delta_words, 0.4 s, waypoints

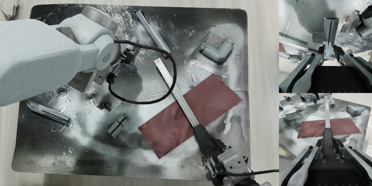R 149 818 61, -38 62 68, 87 0 49, 28. L -47 812 285, 19 94 28, -85 1 53, 28. Camera 846, -1 98 21, 100 1 0

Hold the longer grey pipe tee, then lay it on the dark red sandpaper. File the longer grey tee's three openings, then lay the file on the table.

R left 18 up 102 away 24 tipaway 6 ccw 7 tipleft 4 close 28 L left 1 up 54 away 6 tipnear 3 ccw 9 tipright 26 close 28
